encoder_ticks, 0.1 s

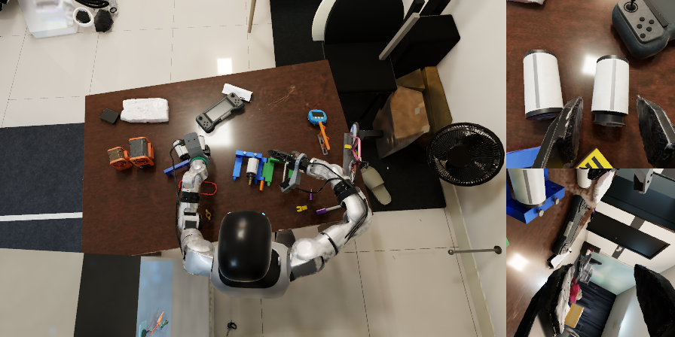R joints -71 -68 66 11 -35 -37 -11, 344 -70 181, 44 83 -34, -9 41 91, 54. L joints -43 29 0 15 -45 51 30, 418 219 51, 76 17 -62, 21 -98 -1, 51. Camera 1 -12 1078, 31 2 -95, 1 -100 -1
1239,1270,2800,2176,1649,1626,1926,54,1564,2372,2043,2216,1537,2623,2388,51

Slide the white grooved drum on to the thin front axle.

1239,1270,2800,2176,1649,1626,1926,54,1539,2367,2018,2267,1560,2616,2379,52
